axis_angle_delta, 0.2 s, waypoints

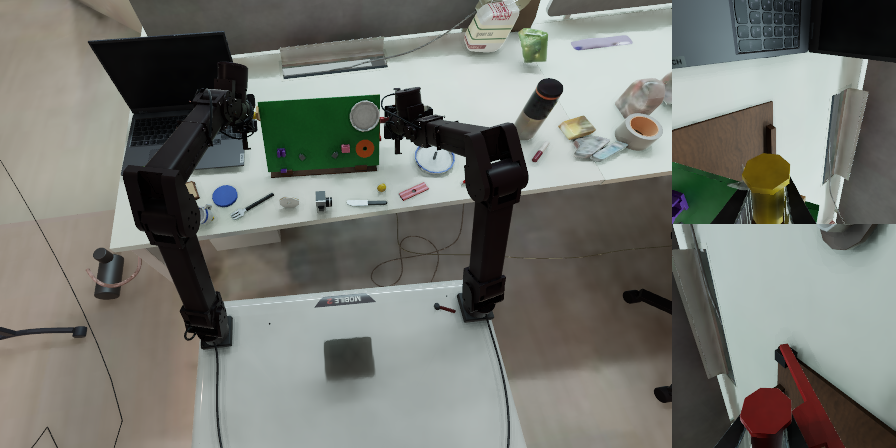R 536 -174 86, 76 14 -64, -65 3 -76, 18. L 511 201 172, 64 -3 -77, 77 -2 64, 19. Camera -198 31 886, 46 -3 -89, -10 -100 -2

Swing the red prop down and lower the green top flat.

right position: -1.6 0.2 -2.6; rotation: 0.10 0.99 0.00 4.1; gripper: 0.0
left rotation: 0.01 0.96 0.27 0.1; gripper: 0.0
